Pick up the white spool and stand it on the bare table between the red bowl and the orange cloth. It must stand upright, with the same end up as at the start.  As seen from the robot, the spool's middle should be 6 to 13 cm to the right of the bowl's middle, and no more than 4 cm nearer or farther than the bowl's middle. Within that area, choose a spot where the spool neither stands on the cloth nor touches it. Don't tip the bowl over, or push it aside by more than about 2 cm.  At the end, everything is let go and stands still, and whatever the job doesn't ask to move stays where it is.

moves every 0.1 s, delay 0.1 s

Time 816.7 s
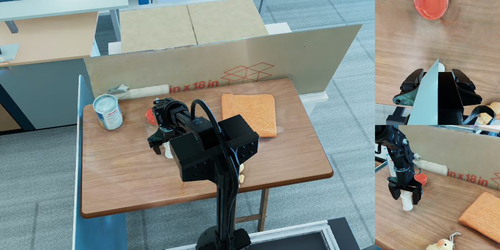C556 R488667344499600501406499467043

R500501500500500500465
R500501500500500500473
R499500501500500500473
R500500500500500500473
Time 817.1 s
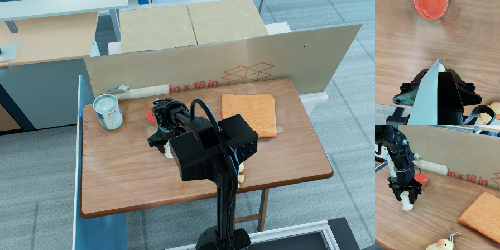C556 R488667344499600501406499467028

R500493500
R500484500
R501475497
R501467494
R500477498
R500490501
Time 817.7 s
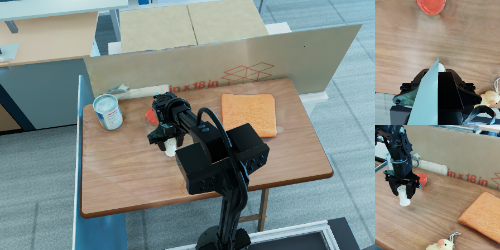C556 R489659342499600500406499467028

R500497500
R499498500
hold
R500498499
R499498500
hold
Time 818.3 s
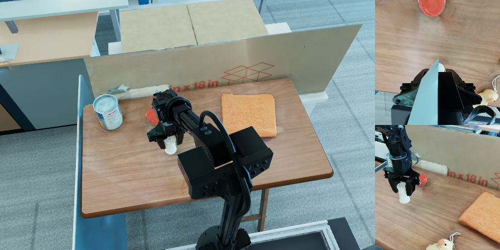C556 R489658342499600500406499467028

hold
hold
hold
R503497508
R506496516
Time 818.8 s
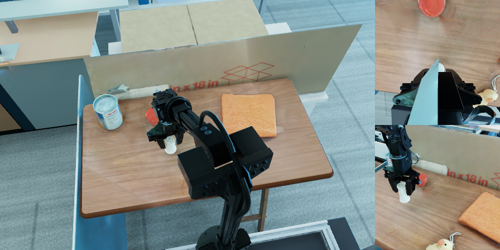C556 R489657342499600500406499467028

R512494529501502500490
R517495536
R521499544500503500490
R522503548499503500490
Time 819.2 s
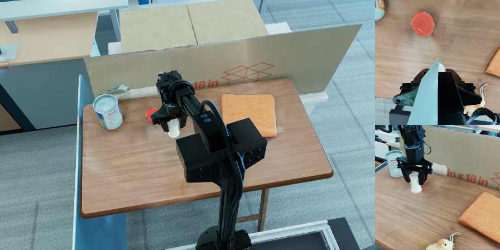C556 R492654354499600502406499467028

R520511543499503500490
R517519535500503500490
R513523523499503500490
R509523517
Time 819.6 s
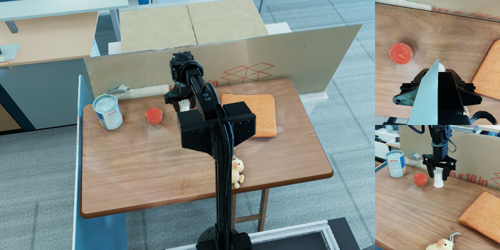C556 R498658369499600501405499470028

R506520510
R504517507501501500490
R503513505
R503510504
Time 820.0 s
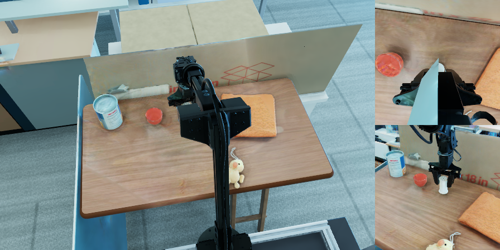C556 R499665373499600499404499471028

R504508504
R503506503
R503504502
R503503502
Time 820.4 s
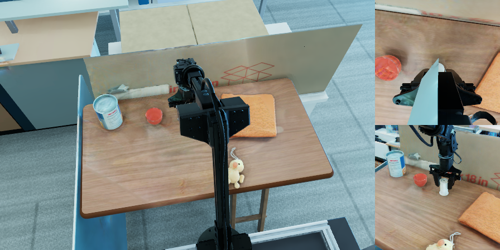C556 R499667373499600500404499471028

R503503502
R503503502
R503503502
R502502501
R501503500
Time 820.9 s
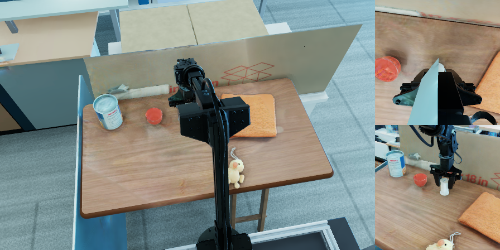C556 R500667374499600501404499472028

R501502500
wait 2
R501501500500500500523
R501501500500500500523
R501500500500501500518
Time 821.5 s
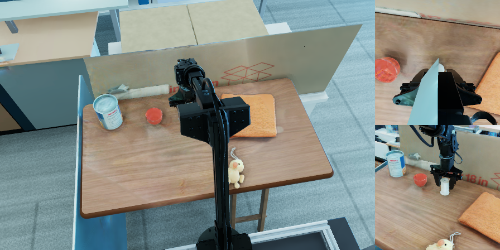C556 R500667374499600501404499472031

R499497500
R498496501
R499497500
hold
R499489500
R499479500
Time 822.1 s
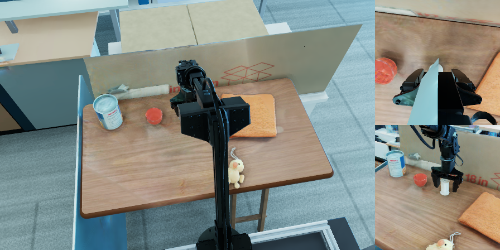C556 R501669374499600500404499472049

R500468500
R500461501
R499466501
R500473500
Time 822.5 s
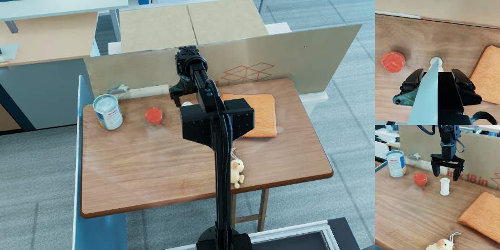C556 R501657374499600501404499472049

R500486500
R500495500
hold
hold
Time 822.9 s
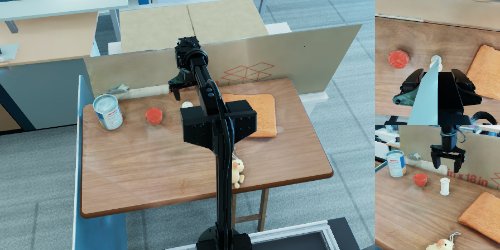C556 R501652374499600502404499472049

hold
hold
hold
hold
hold
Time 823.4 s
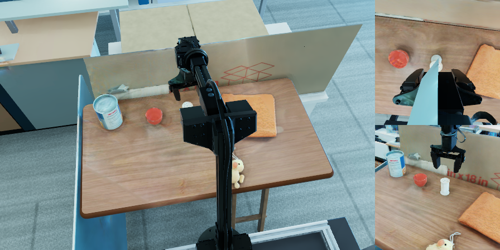C556 R501652374499600501404499472049

hold
hold
hold
hold
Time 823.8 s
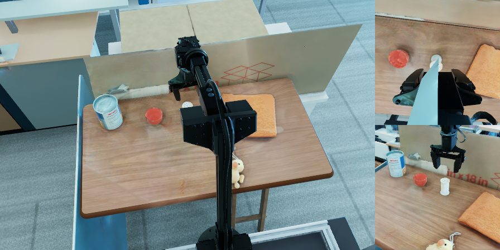C556 R501651374499600501404499472049

hold
hold
hold
hold
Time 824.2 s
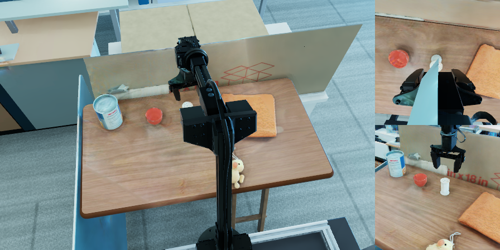C556 R501651374499600501404499472049

hold
hold
hold
hold
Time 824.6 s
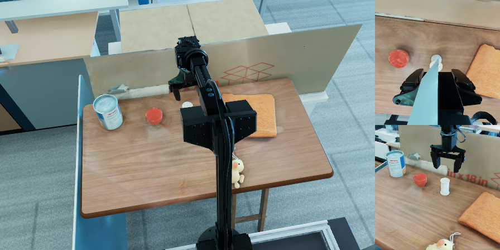C556 R501651374499600501404499472049

done
